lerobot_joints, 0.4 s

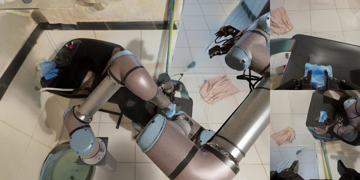R joints 45 -125 111 -93 -71 -41, 373 -368 1119, 45 2 -90, 1 100 2, 88. L joints 32 -36 99 -171 -104 -146, 425 -254 570, -4 -38 -92, -100 7 2, 29. Camera -189 37 1689, 54 2 -84, 1 -100 -2
{"right_j1.pos": 44.9, "right_j2.pos": -125.5, "right_j3.pos": 110.6, "right_j4.pos": -93.4, "right_j5.pos": -71.1, "right_j6.pos": -40.7, "right_grip.pos": 100, "left_j1.pos": 31.6, "left_j2.pos": -36.1, "left_j3.pos": 98.7, "left_j4.pos": -171.1, "left_j5.pos": -104.2, "left_j6.pos": -146.3, "left_grip.pos": 34}

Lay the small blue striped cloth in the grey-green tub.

{"right_j1.pos": 44.9, "right_j2.pos": -125.5, "right_j3.pos": 110.6, "right_j4.pos": -93.4, "right_j5.pos": -71.1, "right_j6.pos": -40.7, "right_grip.pos": 100, "left_j1.pos": 31.7, "left_j2.pos": -34.0, "left_j3.pos": 95.8, "left_j4.pos": -164.8, "left_j5.pos": -105.9, "left_j6.pos": -128.4, "left_grip.pos": 68}
